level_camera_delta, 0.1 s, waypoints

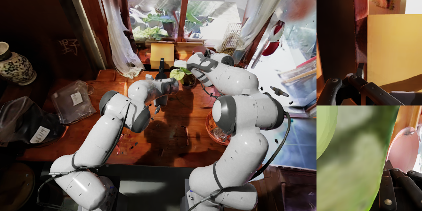R 290 935 830, -8 72 69, -8 -69 72, 2. L 29 1042 907, 4 -1 100, 1 -100 -1, 89. Camera 1156, 0 88 48, 100 0 0

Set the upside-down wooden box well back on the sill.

R500500501500501500498 L498499482498498500500
